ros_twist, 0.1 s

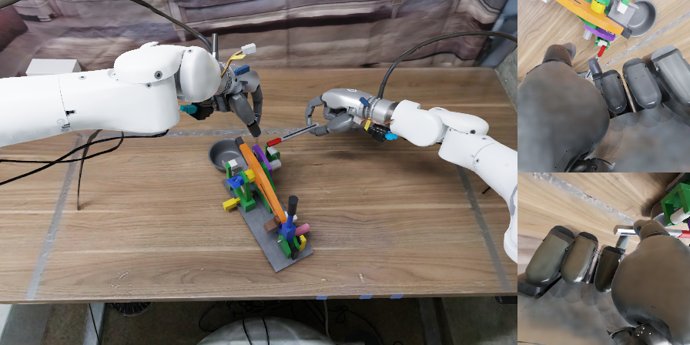R 685 -113 128, -3 55 -84, -98 -18 -9, 10, tips -38 -151 233, -37 -171 232, -14 -141 137, 7 -140 130, 21 -146 122. L 547 22 286, -24 -10 -97, 97 4 -24, 24, tips -58 153 218, -58 185 218, -25 149 131, -6 151 126, 10 156 118. Camera 37 28 877, 57 -1 -82, -3 -100 0

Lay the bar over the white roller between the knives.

right_twist: {linear: {x: 0.012, y: 0.004, z: -0.024}, angular: {x: 0.00, y: 0.00, z: 0.00}}
right_gripper: {position: 0.000}
right_thumb: {thumb_x: 0.000, thumb_y: 0.000, thumb_z: 0.000}
right_index: {index_x: 0.000, index_y: 0.000, index_z: 0.000}
right_middle: {middle_x: 0.000, middle_y: 0.000, middle_z: 0.000}
right_ring: {ring_x: 0.000, ring_y: 0.000, ring_z: 0.000}
right_little: {little_x: 0.000, little_y: 0.000, little_z: 0.000}
left_twist: {linear: {x: 0.000, y: 0.000, z: 0.000}, angular: {x: 0.00, y: 0.00, z: 0.00}}
left_gripper: {position: 0.027}
left_thumb: {thumb_x: 0.000, thumb_y: 0.000, thumb_z: 0.000}
left_index: {index_x: 0.000, index_y: 0.000, index_z: 0.000}
left_middle: {middle_x: 0.000, middle_y: 0.000, middle_z: 0.000}
left_ring: {ring_x: 0.000, ring_y: 0.000, ring_z: 0.000}
left_little: {little_x: 0.000, little_y: 0.000, little_z: 0.000}
